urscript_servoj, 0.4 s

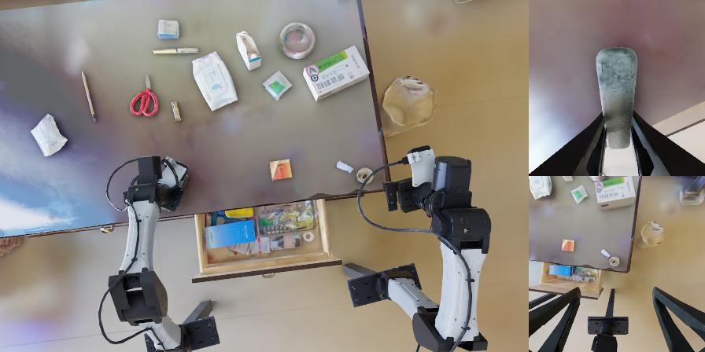R joints -12 78 98 -84 -6 -12, 276 -354 305, 44 0 -90, 1 -100 0, 98. L joints -8 122 92 -53 4 30, 422 241 34, 10 -8 -99, -62 -78 0, 32. Camera 248 -3 1233, 13 -3 -99, -25 -97 0
servoj([-0.2153, 1.3577, 1.7087, -1.4709, -0.0996, -0.2067]) # right
rq_move(0) # right
servoj([-0.1343, 2.1288, 1.5975, -0.9305, 0.0696, 0.5288]) # left
rq_move(171) # left

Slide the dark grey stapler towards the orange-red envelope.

servoj([-0.2246, 2.1309, 1.6681, -0.9942, 0.1215, 0.8141]) # left
rq_move(189) # left
